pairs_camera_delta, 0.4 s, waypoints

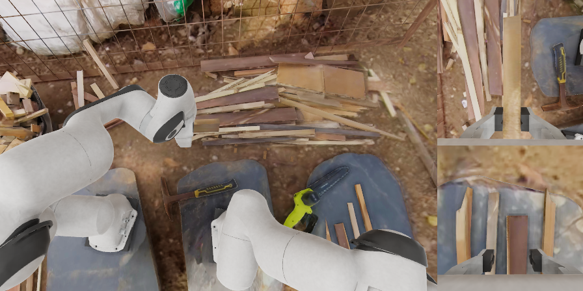R 544 531 943, 7 11 99, -98 21 5, 47. L -112 -81 883, -1 23 97, 4 97 -23, 20. Camera 1098, 0 -23 -97

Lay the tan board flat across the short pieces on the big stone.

R: position x=+11 y=-136 z=-42 rotation rx=+10.5 ry=-10.6 rz=-16.8 grip=+1 | L: position x=+9 y=+1 z=+1 rotation rx=+0.0 ry=+0.9 rz=-0.2 grip=-20
